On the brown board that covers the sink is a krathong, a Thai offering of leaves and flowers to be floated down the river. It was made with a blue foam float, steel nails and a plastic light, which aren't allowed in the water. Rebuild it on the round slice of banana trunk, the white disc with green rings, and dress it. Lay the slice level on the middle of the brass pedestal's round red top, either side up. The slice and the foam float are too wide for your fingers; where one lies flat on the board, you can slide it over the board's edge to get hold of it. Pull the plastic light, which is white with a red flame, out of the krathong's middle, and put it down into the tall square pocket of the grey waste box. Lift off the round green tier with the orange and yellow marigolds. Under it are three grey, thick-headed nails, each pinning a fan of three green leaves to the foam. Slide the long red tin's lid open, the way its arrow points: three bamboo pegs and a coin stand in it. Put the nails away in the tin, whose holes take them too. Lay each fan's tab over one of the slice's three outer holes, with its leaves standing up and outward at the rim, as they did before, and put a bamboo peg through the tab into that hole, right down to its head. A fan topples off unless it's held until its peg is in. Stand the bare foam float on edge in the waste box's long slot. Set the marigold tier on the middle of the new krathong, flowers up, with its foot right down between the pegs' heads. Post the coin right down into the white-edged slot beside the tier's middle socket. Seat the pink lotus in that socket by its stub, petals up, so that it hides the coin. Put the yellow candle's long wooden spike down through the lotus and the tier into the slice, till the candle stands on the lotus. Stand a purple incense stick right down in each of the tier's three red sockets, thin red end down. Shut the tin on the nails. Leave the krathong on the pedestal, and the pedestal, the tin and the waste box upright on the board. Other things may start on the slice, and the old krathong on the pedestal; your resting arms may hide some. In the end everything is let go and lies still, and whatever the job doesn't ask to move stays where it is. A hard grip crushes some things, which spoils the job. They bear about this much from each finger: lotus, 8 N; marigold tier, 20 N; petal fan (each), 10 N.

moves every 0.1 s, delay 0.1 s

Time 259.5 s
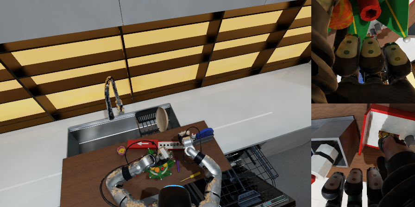C551 R538737361500598482508482402019e566704306 L508725326495600508585500553031e447709295

R500517498499501499494 L496477500500497500500
R501516498500501499493 L485476503500492500500
R501514498500500499495 L474479506500488500500
R500509498 L466483509501485501505
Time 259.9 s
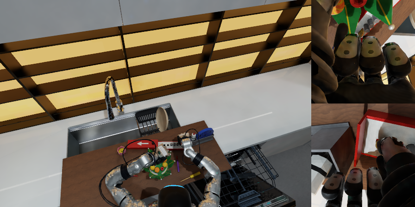C551 R538742360499598481507481402012e565706306 L505718327494600508581500558031e446705295

R499506499 L465486510502484501505
R499504499 L469491509501486500500
R499504499500500500491 L468493509501485500514
R500504499500500500491 L466494510501484500514
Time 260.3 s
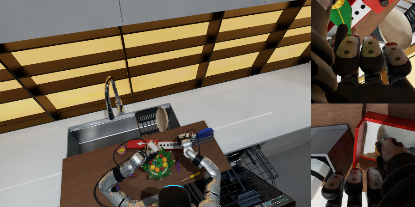C551 R538743360499598481507482402007e565707306 L493714331491599508569500573037e441702290

R500504499 L467494510501485500507
R499503499 L467496510501485500513
R500503499 L465497511502484500513e493502488
R500503499 L468498511502485500507e495502490
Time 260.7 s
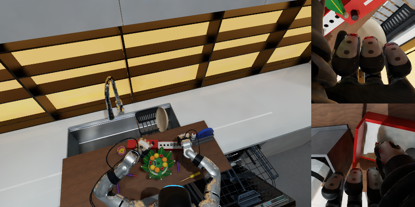C551 R538743360500598482507482402003e566707305 L481713334488599507554501584054e437700284

R500503499 L465496512503484501510
R500503499 L462497513503483501510
R500503499 L465499511502485501505
R500503499 L466505511502485501500
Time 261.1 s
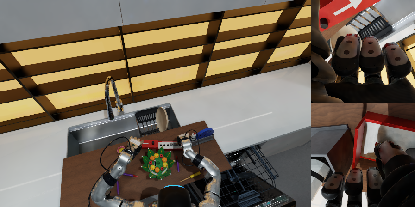C551 R538743360500598482507482402003e566707305 L469713337486599506538500593065e435700280

R500503499 L465511511502484501500
R500503499 L467512511502485501500
R500501499 L470515510503487501500
R500499499 L471521510503487501500
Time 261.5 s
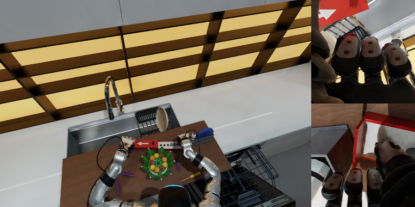C551 R538743360500598482507482402003e566707305 L458718341485599504522500598065e434701277

R500497499 L470526509503486502500
R500497499 L479516508503490502500
R500494499 L481516506502492502500
R500491499 L482516506502493501500
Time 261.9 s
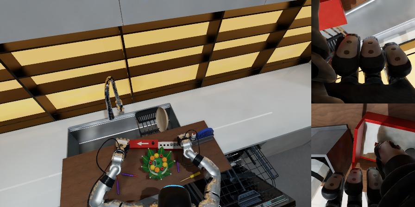C551 R538743360500598482507482402003e566707305 L450726343484599504508498600065e434704275

R500489499 L481518505501492501500e501513500
R499489500 L484514505501493501500e502512501
R499490500 L486509504501494502500
R499492500 L488504503502496502500
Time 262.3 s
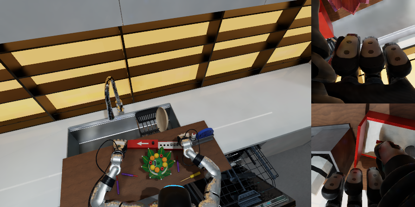C551 R538742360500598481507481402003e566706306 L445733345484599502500498600065e434707275

R500492501 L491505503501497502500
R500491501 L493506502501497501500
R499490501 L493506502501497501500
R499490501 L493505502501497501500
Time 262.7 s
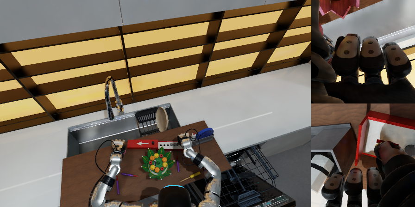C551 R538741360501598481507481402003e566705306 L442735346483598503497497600065e434708275

R499490501 L493505502500497501500
R499492501 L494505501
R500493501 L496502501
R500493501 L498499501
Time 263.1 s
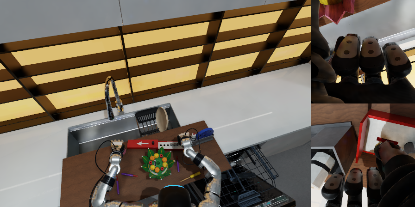C551 R538740360501598481507481402003e566705306 L441736346483599502494497600065e434709275

R500494501
R499494501
R499496500
R500497500
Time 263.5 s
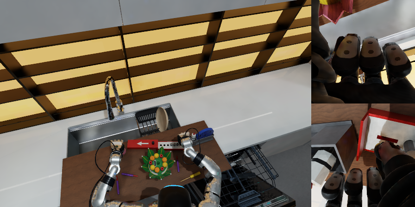C551 R538739360500598481507481402003e566704306 L440736346483598502494497600065e435709275

hold
hold
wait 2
R497494498500497500500
R495488496501494500500
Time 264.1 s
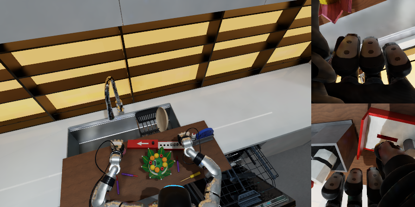C551 R538738360500598481507482402003e566704306 L440736346482598502494497600065e435709275

R489476490501488501500
R483467486501483502500
R478459482502479503500
R477457481502477503500
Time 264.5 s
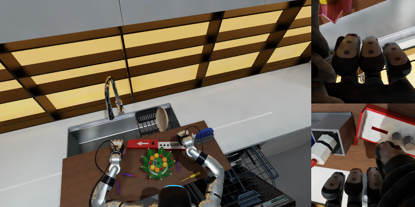C551 R534728357501599484521484404003e568699305 L440736346482598502494497600065e435709275

R477458480501477503500
R477461480501477502500
R477473480501477502500
R478482480501477503500
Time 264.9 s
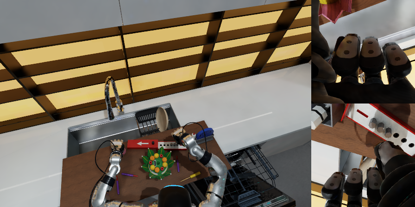C551 R526713351502599487547488412003e570693305 L440736346482598502494497600065e435709275

R478492480501477503500
R478496480502477503500
R477499480502477503500
R478502480501477503500
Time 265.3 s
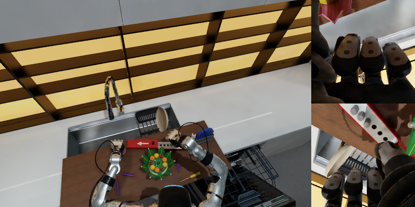C551 R518709344503600491569492428003e570692305 L440736346482598502494497600065e435709275

R477502481501476504500
R477502480501476504500
R477502480501476504500
R478502480500477503500
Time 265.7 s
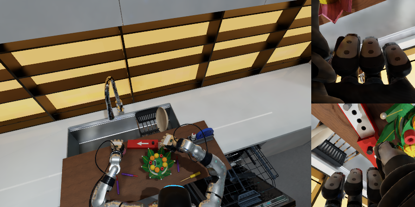C551 R511709337502600495587496451003e569694305 L440736346482598502494497600065e435709275

R478502481500477503500
R478502481500478503500
R478503481501478504500
R478504481501478504500
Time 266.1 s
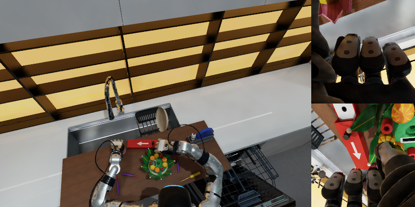C551 R503710330501600497597499476003e566695306 L440736346482598502494497600065e435709275

R482510484500482503500
R488515488499487502500
R492517492499491501500
R494516495499493501500
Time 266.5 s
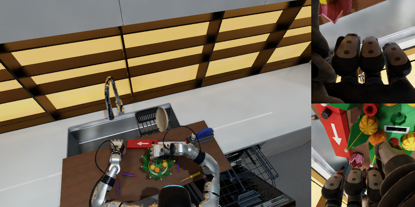C551 R497712325497600499600503496003e563697307 L440736346482598502494497600065e435709275

R495512496499495501500
R497511497498497500500
R498511497
R497512497498498500500
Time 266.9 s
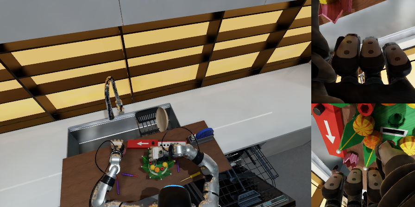C551 R496715324497600500600503502003e562699308 L440736346482598502494497600065e435709275

R497512497498498500500
R497511497498497501500
R498509498
R499506498
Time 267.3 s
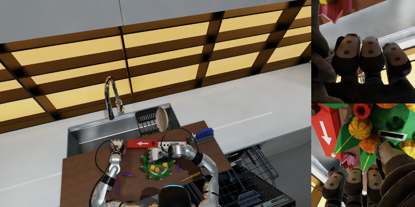C551 R495718323497600499600503504003e562700308 L440736346482598502494497600065e435709275

R499505498
R499504498
R499504498
R499504498
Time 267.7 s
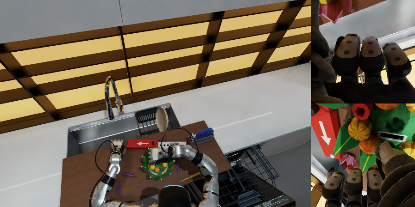C551 R495719323497600500600503504003e562701308 L440736346482598502494497600065e435709275

R500503499
hold
hold
hold
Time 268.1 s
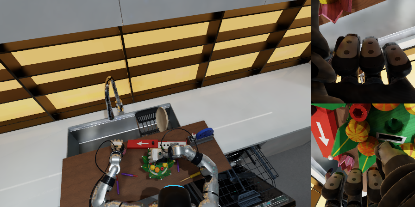C551 R495720323497600498600504504003e562701308 L440736346482598502494497600065e435709275

R500502499
R501503498500500501500
R501504498500500502500
R501504498501500503500
hold
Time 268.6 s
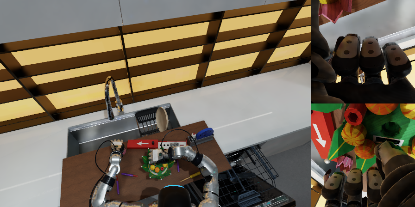C551 R495721322495600497600505504003e562703307 L440736346482598502494497600065e435709275

hold
R500498501
R501499502
R501501501
